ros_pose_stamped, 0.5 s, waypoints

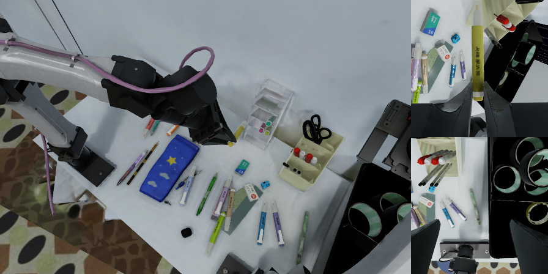R 281 -354 318, 49 -1 -87, 1 -100 1, 87. L 224 -70 217, 58 -44 -69, 44 -54 72, 13. Camera -36 -187 717, 40 28 -87, 58 -82 0
right_pose: {position: {x: 0.2807, y: -0.3537, z: 0.3176}, orientation: {x: 0.967, y: 0.007, z: 0.254, w: 0.005}}
right_gripper: {position: 0.0870}
left_pose: {position: {x: 0.2237, y: -0.0696, z: 0.2169}, orientation: {x: 0.852, y: 0.342, z: 0.203, w: 0.340}}
left_gripper: {position: 0.0126}

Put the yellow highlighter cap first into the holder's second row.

right_pose: {position: {x: 0.2808, y: -0.3537, z: 0.3177}, orientation: {x: 0.967, y: 0.007, z: 0.254, w: 0.005}}
left_pose: {position: {x: 0.2485, y: -0.0918, z: 0.2436}, orientation: {x: 0.803, y: 0.411, z: 0.102, w: 0.419}}
left_gripper: {position: 0.0000}
